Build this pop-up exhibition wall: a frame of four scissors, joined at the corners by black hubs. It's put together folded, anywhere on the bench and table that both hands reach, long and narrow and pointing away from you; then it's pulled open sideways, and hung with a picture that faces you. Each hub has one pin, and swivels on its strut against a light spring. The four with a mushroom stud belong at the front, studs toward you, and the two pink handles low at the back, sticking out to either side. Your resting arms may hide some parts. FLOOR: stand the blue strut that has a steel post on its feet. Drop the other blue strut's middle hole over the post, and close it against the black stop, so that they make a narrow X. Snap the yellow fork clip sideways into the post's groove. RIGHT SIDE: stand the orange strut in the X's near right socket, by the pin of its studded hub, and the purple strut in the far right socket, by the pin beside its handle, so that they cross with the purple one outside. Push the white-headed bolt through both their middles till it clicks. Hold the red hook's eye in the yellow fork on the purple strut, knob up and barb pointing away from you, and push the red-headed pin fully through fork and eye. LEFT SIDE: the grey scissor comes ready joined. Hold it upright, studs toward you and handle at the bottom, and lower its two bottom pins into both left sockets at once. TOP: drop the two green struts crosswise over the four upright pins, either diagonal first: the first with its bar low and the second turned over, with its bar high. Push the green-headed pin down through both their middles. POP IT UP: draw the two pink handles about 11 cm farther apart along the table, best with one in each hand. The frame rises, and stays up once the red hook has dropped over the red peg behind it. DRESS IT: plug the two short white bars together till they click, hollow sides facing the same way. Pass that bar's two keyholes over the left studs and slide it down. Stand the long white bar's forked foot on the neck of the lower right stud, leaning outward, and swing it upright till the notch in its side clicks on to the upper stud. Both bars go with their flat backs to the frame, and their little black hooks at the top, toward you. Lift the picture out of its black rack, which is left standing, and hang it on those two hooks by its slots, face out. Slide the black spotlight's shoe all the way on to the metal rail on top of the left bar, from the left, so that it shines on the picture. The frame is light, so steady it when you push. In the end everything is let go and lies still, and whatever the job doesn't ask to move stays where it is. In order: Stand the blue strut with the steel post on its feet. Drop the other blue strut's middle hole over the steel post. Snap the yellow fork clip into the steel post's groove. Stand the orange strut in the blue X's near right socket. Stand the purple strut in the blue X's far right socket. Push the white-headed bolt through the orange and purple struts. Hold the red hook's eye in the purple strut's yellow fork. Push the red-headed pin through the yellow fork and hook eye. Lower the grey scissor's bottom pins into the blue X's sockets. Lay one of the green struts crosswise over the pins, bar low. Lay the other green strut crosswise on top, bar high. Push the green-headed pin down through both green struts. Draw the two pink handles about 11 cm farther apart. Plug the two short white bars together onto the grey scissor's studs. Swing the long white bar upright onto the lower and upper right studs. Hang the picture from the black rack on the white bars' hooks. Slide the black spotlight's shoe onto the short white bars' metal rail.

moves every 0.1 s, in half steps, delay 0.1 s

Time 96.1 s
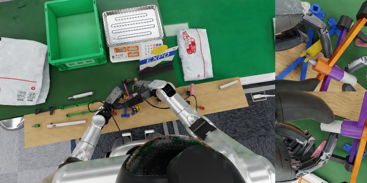C577 R498734298485592463453527584013e572690249 L486732293590540515531462413031e434688207

L473494493
L479496493
L483496494
L485496494
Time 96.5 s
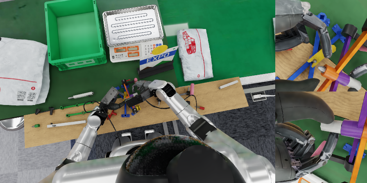C577 R498734298485592463453527584013e572690249 L482731292590540515531462413031e431688205

L487498494
L487498494
L486498496
L486498496
